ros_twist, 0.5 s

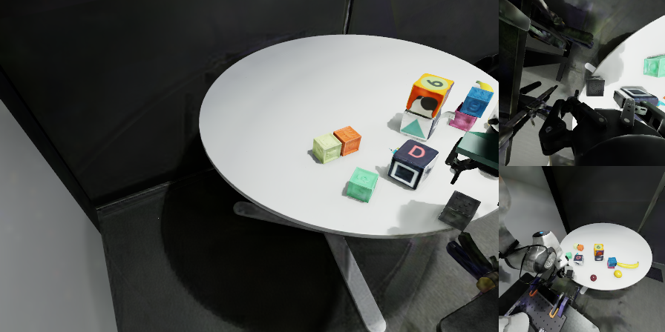R 350 1 105, -1 1 -100, 94 35 -1, 83. Camera 149 559 649, 65 -25 -72, -43 -90 -7

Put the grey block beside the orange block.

twist: {linear: {x: 0.001, y: 0.001, z: -0.026}, angular: {x: 0.00, y: 0.00, z: 0.00}}
gripper: {position: 0.082}
